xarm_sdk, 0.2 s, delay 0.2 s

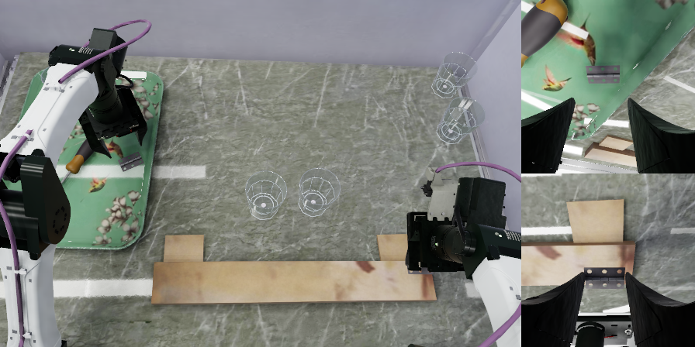R 210 -344 85, 36 -1 -93, 0 -100 1, 48. L 451 245 71, 14 8 -99, 45 -89 0, 62. Camera -5 3 856, 45 -5 -89, -1 -100 6
right.set_servo_cartesian([210.5, -344.4, 85.1, 179.6, -21.4, 0.1])
right.set_gripper_position(476)
left.set_servo_cartesian([451.2, 244.6, 70.9, -179.8, -9.2, 26.8])
left.set_gripper_position(615)

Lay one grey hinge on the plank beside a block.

right.set_servo_cartesian([193.8, -329.7, 49.1, 180.1, -20.9, 0.6])
right.set_gripper_position(414)
left.set_servo_cartesian([451.1, 244.5, 70.9, -179.9, -9.2, 26.8])
left.set_gripper_position(620)
